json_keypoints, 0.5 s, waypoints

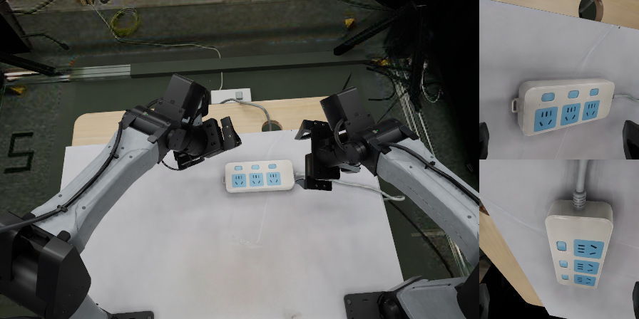R 320 -138 115, 23 40 -89, -97 9 -21, 97. L 356 45 126, 17 -47 -87, 11 -87 49, 97. Camera 51 20 812, 37 -3 -93, -8 -100 0
{"right": {"points": [292.7, -185.2, 222.1, 377.5, -143.2, 127.8, 263.5, -132.3, 103.0]}, "left": {"points": [335.6, 100.6, 230.1, 362.7, -5.8, 154.3, 350.0, 95.4, 97.5]}}

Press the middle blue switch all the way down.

{"right": {"points": [287.1, -188.4, 231.7, 373.7, -146.3, 139.0, 259.5, -132.8, 113.3]}, "left": {"points": [337.3, 99.2, 229.0, 363.5, -8.2, 153.7, 351.0, 94.1, 96.0]}}
